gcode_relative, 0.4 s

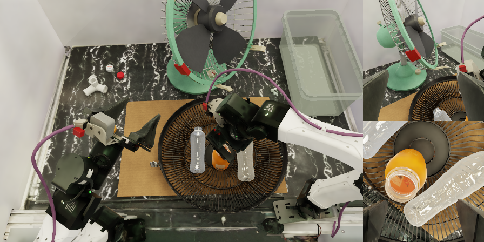R 189 -93 138, 33 27 -90, 65 -76 0, 87. L 198 150 378, 76 -59 28, -61 -79 0, 87. Camera -171 63 942, 50 -1 -86, -11 -99 -5

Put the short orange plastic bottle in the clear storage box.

T1 G91 G1 X-23.2 Y17.5 Z-12.0 A0.6 B-0.2 C-9.0 S86.6
T2 G91 G1 X-0.8 Y0.0 Z1.9 A0.0 B-0.5 C-0.3 S86.6
